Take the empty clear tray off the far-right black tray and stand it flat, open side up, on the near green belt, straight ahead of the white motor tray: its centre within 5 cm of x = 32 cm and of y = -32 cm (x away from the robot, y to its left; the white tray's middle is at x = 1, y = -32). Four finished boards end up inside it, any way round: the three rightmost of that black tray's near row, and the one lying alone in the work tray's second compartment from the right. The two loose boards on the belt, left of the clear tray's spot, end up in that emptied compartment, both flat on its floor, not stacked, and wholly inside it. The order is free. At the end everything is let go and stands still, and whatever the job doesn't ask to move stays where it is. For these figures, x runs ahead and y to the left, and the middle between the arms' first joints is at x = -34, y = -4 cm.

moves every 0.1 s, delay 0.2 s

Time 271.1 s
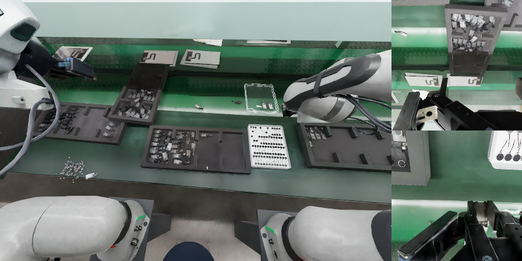C561 R605661358498598520400498500021e588518267 L419577336505586551400501508088e424539184

R477500528504503498490
R476501529504503498490
R477501530504503498490
R475501535505504498490
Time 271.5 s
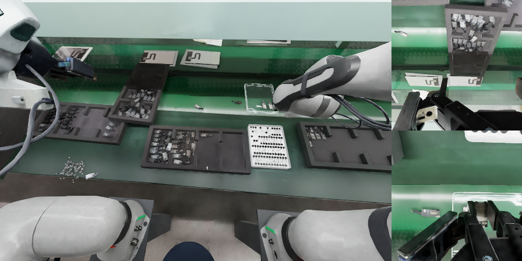C561 R596662367499597525400498502021e586520271 L419577336505586551400501508088e424539184

R481500528504503498490
R481505527504503498490
R483508526504503497490
R488507521504503497490
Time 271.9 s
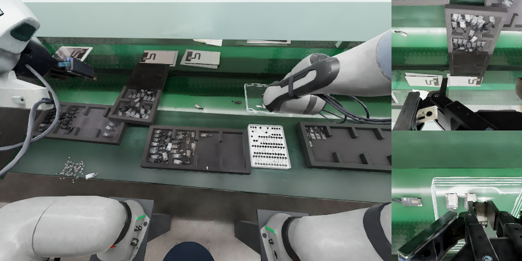C561 R588663375499596529400498505021e583523277 L419577336505586551400501508088e424539184

R492513516502502498490
R496516511
R500516508
R501515507
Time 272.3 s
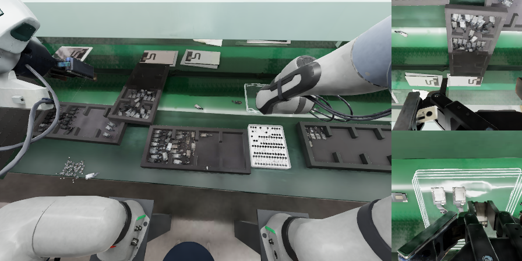C561 R584666380501595531400499506021e580525281 L419577336505586551400501508088e424539184

R500512506
R500508506500501498490
R500505505
R500504505
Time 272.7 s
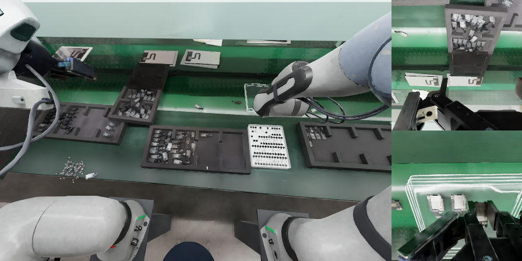C561 R583672381501595531400499506021e580529286 L419577336505586551400501508088e424539184

R500504504
R500504504
R500502504501501499514
R500500504501501499509
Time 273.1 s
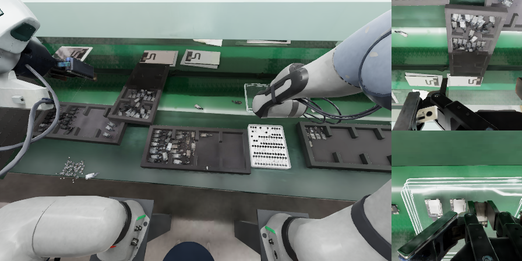C561 R583675381501595530400499506021e580531288 L419577336505586551400501508088e424539184

R501497504501501499509
R501496503
R501496503
R500496502
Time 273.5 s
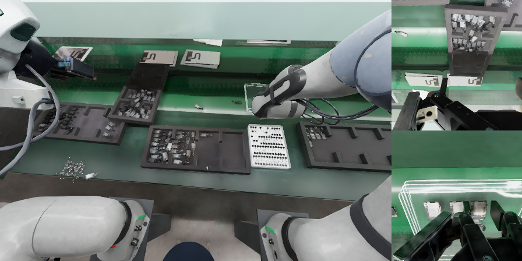C561 R583676381501595531400499506031e580532289 L419577336505586551400501508088e424539184

R500496502
R500496502
R500496502
R500496502
R500496502
R501496501
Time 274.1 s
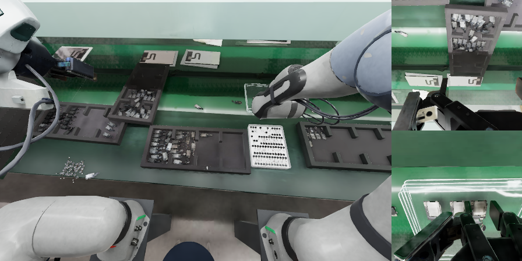C561 R583676381501595531400499506030e580532289 L419577336505586551400501508088e424539184

R500497501
R500498500
R500498499
R501498499
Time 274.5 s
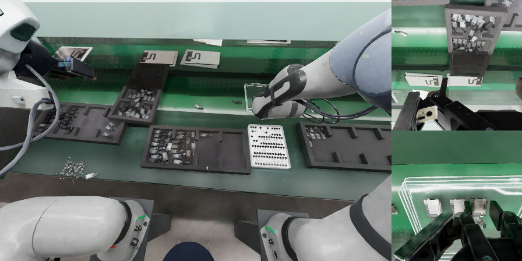C561 R583676382502595531400500507030e580532289 L419577336505586551400501508088e424539184

R501498499
R501498499
R500498499
R500498499
R500498499
R500498499
R500498499
R500498499
R500498499
R500498499
R500498499
R500498499
R500498499
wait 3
R500500498
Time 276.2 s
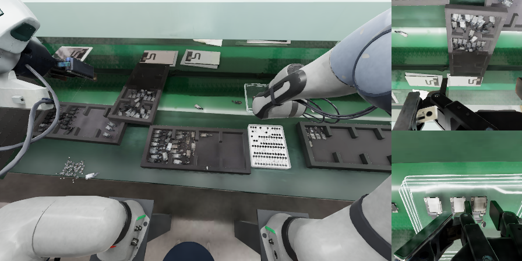C561 R583675382502595532400500507030e579532289 L419577336505586551400501508088e424539184

R500501498
R500501498
R500501498
R500501498
R498482495
R495463492501500500500
R485460487500492498540
R476463480498485497540
R467476474496478496539
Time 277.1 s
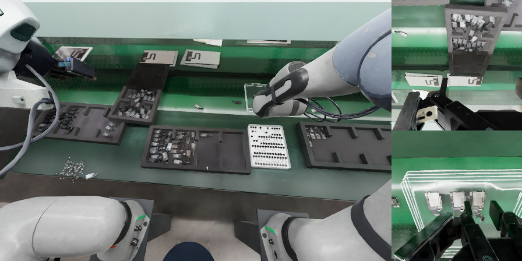C561 R583671383502595532400500506030e579529286 L419577336505586551400501508088e424539184

R462488473495474495526
R459495474495472495513
R459498476495471495500
R459498477496471495500
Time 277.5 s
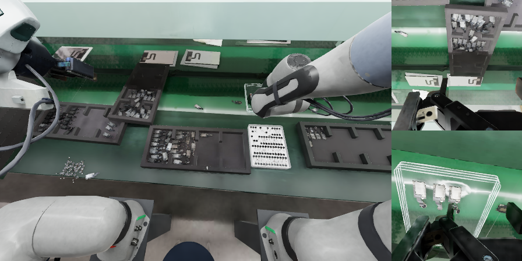C561 R573663376500596530401504487070e578523278 L419577336505586551400501508088e424539184

R460497478496471495500
R461496477496471495500
R461495477496471495500
R461494478496471495500
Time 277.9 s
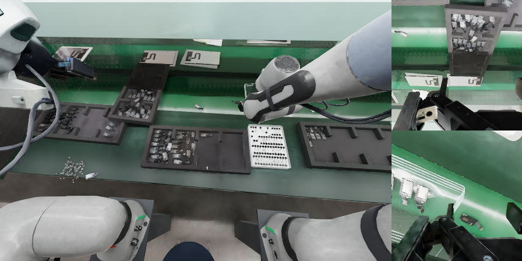C561 R560663370497597525409508460070e576521275 L419577336505586551400501508088e424539184

R461494478496471495500
R461494478495470495500
R460494479495470495500
R460494479496471495500
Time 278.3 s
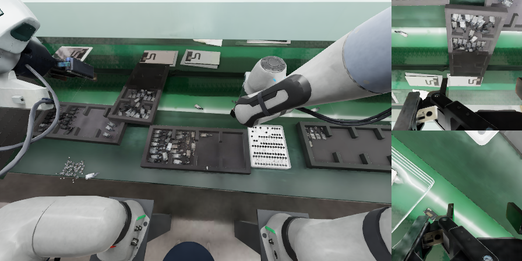C561 R548662363496598519424510436070e574520272 L419577336505586551400501508088e424539184

R459494481496471496500
R458494481496471496500
R458494482496470496500
R457493484496470496500
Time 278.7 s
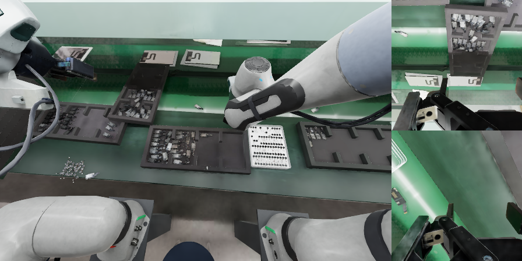C561 R538662356497599514442510419070e572519270 L419577336505586551400501508088e424539184

R457493485496471496500
R467494492497479497500
R470497493497479497500
R473500495497479498500
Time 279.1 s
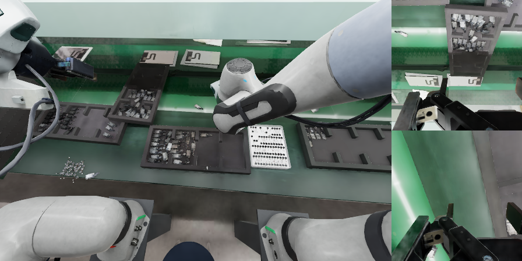C561 R525661348499600508470508405070e569519268 L419577336505586551400501508088e424539184

R475502496497481498500
R479507499498486500500
R482512501498491501500
R484516503498494501500
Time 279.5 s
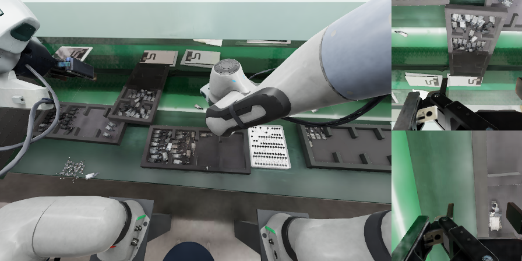C561 R520660345502600507487507401070e568519268 L419577336505586551400501508088e424539184

R485517504498496502500
R485517506498497502500
R485516507499498503500
R485513508500498503500
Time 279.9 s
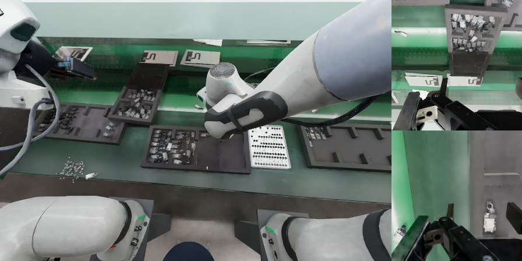C561 R518662343503600506492506401070e567519269 L419577336505586551400501508088e424539184

R486512508500499503500
R487512508
R488510509
R488509509
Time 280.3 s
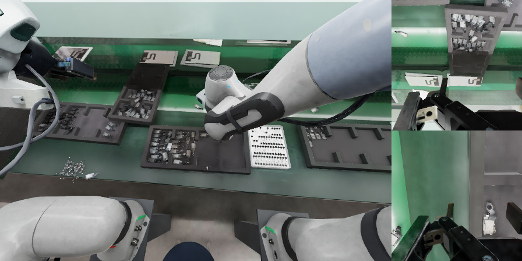C561 R518665343503600505493505400070e567520271 L419577336505586551400501508088e424539184

R488507509
R487506508
R487506508
R487506508
